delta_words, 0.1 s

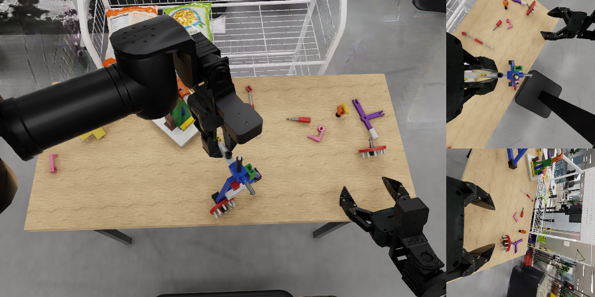R 339 780 242, -13 48 87, 97 -12 21, 89. L 3 666 272, 13 97 -22, -84 -1 -54, 14. Camera 846, 0 92 38, 100 0 0

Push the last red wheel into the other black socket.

R right 25 down 3 away 9 tipaway 2 cw 2 tipright 3 open 1 L close 14
